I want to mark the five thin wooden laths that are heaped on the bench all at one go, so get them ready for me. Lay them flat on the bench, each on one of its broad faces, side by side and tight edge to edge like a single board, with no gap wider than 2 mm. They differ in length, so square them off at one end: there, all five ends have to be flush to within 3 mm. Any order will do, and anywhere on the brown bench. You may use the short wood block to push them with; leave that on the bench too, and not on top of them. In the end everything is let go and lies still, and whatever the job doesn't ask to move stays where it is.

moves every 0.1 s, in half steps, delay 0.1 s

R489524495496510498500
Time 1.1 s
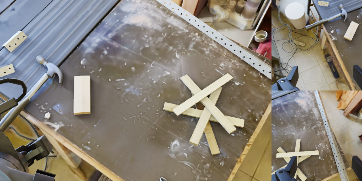C563 R588647385474588540584501554088 L444648294475589539584500554087

R477548492495520497500
R457594482484554492460
R448620478476580491460
R436644472466602493460
R435648469464606496471
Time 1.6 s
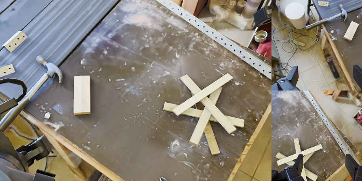C563 R579667381495594534599501511055 L444648294475589539584500554087

R433648469463608505487
R433648469464608507495
R434644471468604516500
R434642471472600518500
R448612478482572516500
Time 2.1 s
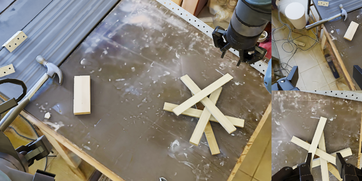C563 R563701374504600506574501433041 L444648294475589539584500554087

R459586483489544510500
R482540492496516505500
R491518496497506501500
hold
hold
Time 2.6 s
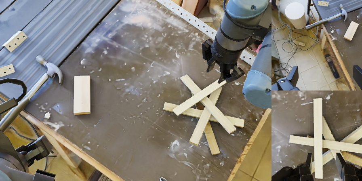C563 R558711372500600500560500420041 L444648294475589539584500554087

hold
hold
R511516514497500501500
R525532527495500502500
R542562546488500503500
R550580554483500503500
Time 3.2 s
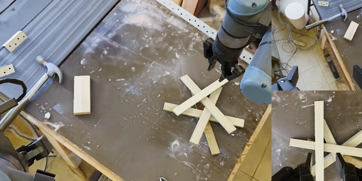C563 R562716376499600497560498420041 L444648294475589539584500554087

R549600552480500504500
R542606542480498504500
R525596518485498504500
R512582503490498502500
R502558492
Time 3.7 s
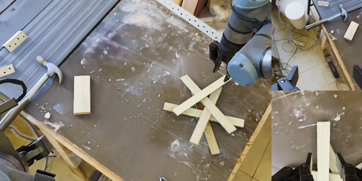C563 R569737384496599484561490421041 L444648294475589539584500554087

R503546495
R501528494
R501522494
R500510496500500500460
R501506498500500500460
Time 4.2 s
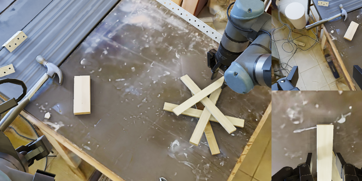C563 R570744383496599483561489421039 L444648294475589539584500554087

R501502498500500500461
R501502498500500500475
R501502498500500500475
R501502498500500500475
R501488498
R501476498
R500442500
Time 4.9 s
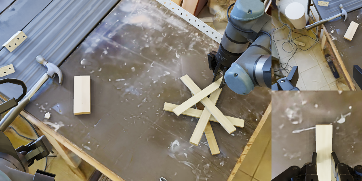C563 R570743383496599483561489421025 L444648294475589539584500554087

R498420504
R498408504
R499416502
R499448502
R497476501
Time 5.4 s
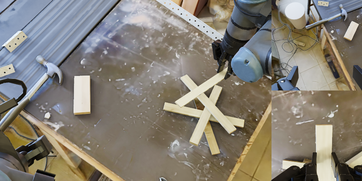C563 R570726383496599483561489421025 L444648294475589539584500554087

hold
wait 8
R479496517501502498490
R459492531
R421490560505504498490
R398492576508506497490
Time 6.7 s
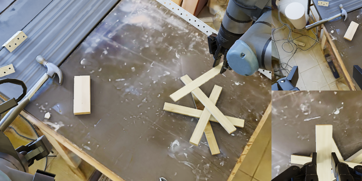C563 R563724388496599485560490420025 L444648294475589539584500554087

R377496593511508496490
R374502594509508495490
R374504594509508495490
R373504593509508495490
R374514594511508496490
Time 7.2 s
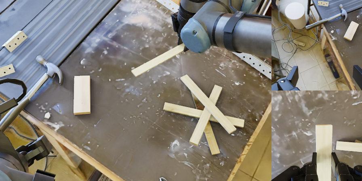C563 R534723410498600493554495416025 L444648294475589539584500554087

R374526594511508496490
R397562578508508497490
R416590562506506496490
R455602534504504497490
R475588519
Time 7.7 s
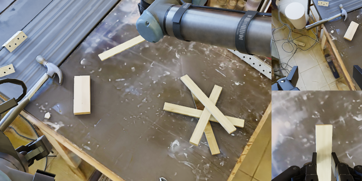C563 R511736426500600500550500413025 L444648294475589539584500554087

R498566504
R502552501
R503534499
R503528499
R505518498
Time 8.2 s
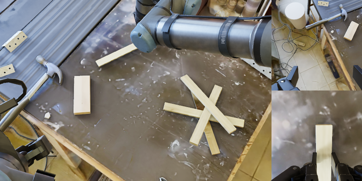C563 R510746427499600500549500413025 L444648294475589539584500554087

R505512498
R504506497
R503506499
R503506499
R503506499
R503504499
hold
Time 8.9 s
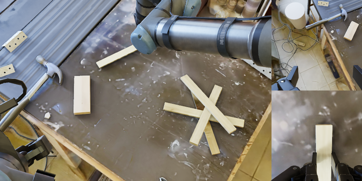C563 R511747427500600500549500413025 L444648294475589539584500554087

hold
hold
R500500500501500498514
R500500500500500500505
R500500500500500500505
hold
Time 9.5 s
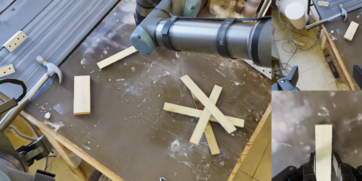C563 R511748427500600500549500413032 L444648294475589539584500554087

R500476500
R500452500
R510406487502480501511
R519380474502460501511
R547378442502432501511
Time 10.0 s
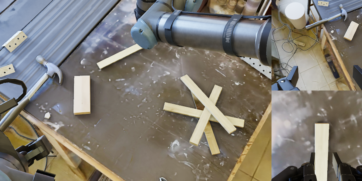C563 R513735425500600500559500419041 L444648294475589539584500554087

R564396420500422500500
R584428396500412500500
R589446389500412500500
R594468385500412500500
R594470385499414502500
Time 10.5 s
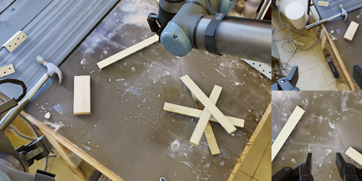C563 R531719403501600500596499473042 L444648294475589539584500554087

R594476383499414502500
R594476383499414502500
R591478386502416501500
R589478389502422501500
R571482414500446500500
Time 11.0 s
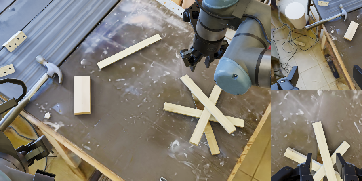C563 R552714376500600501592499539042 L444648294475589539584500554087

R555486435500468500500
R523492469500490500500
R509496485
hold
hold
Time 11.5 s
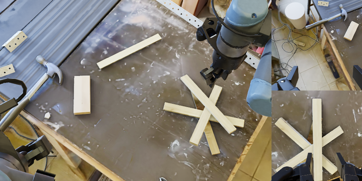C563 R559712368501600500586499551042 L444648294475589539584500554087

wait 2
R491516509496500498500
R483536517495500497500
R472570527487500494500
R469588529484500492500
R473602525481500489500
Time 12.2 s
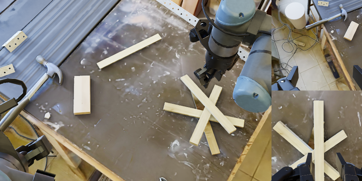C563 R555723372504600494586500551042 L444648294475589539584500554087

R482602516481500489500
R492584503488500492500
R499568497495500497500
R503546493
R505538494
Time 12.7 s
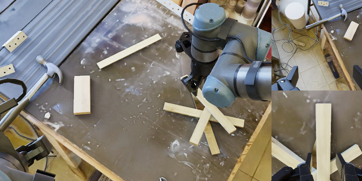C563 R553741373508599486586500551042 L444648294475589539584500554087

R503524495
R502518496
R501510498500500500460
R501506498500500500460
R501502498498500499460
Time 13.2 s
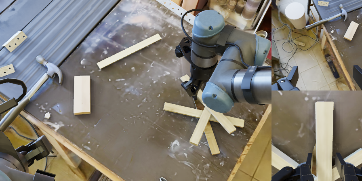C563 R553744373508599486586500551026 L444648294475589539584500554087

R501502498498500499474
R503502499498500499474
R502502501500500500474
R502488501
R501474498
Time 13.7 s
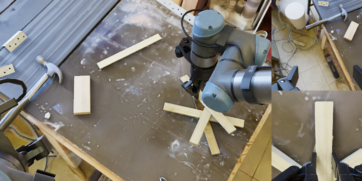C563 R553744373509599485586500551026 L444648294475589539584500554087

R500438500
R499414502
R497404501
R499412502
R500446500
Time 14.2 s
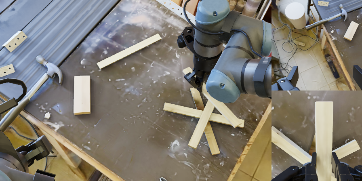C563 R554727372509599485586500551026 L444648294475589539584500554087

R499474502
hold
hold
R482494514502508501490
R466490530502516501490
R433490559505550503490
